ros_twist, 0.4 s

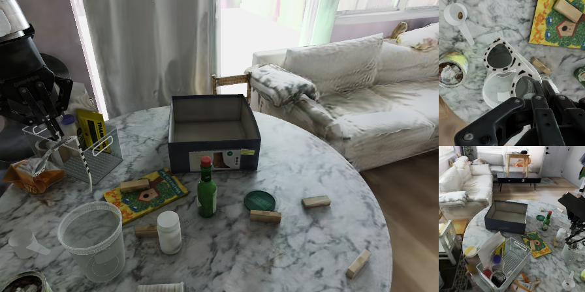R 440 -5 287, 9 -18 -98, 97 -19 12, 7. Camera 243 -503 576, 68 45 -58, 57 -82 2

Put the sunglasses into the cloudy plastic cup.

twist: {linear: {x: -0.029, y: -0.083, z: -0.012}, angular: {x: -0.24, y: -0.06, z: -0.15}}
gripper: {position: 0.000}
